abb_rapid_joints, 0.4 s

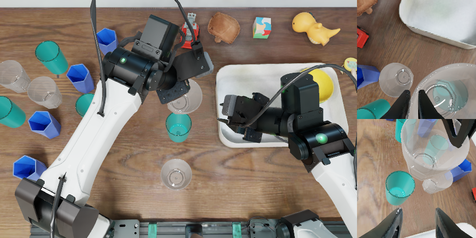R joints 17 67 55 -33 -39 -53, 270 -61 255, 35 75 -55, 93 -22 29, 31. L joints -27 96 96 -61 13 41, 348 36 263, 32 -41 -85, -91 -38 -16, 9. Camera 35 51 906, 32 -1 -95, -1 -100 1
T_ROB_R: MoveAbsJ [16.5,66.6,54.6,-33.3,-39.5,-52.6], vmax, fine, tool0;
T_ROB_R: g_MoveTo 31.4;
T_ROB_L: MoveAbsJ [-27.2,96.0,96.3,-61.5,13.4,40.8], vmax, fine, tool0;
T_ROB_L: g_MoveTo 9.2;

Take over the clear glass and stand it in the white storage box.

T_ROB_R: MoveAbsJ [19.2,72.3,62.7,-39.2,-42.2,-59.2], vmax, fine, tool0;
T_ROB_R: g_MoveTo 30.7;
T_ROB_L: MoveAbsJ [-29.3,101.7,102.3,-64.5,13.9,45.6], vmax, fine, tool0;
T_ROB_L: g_MoveTo 0.0;
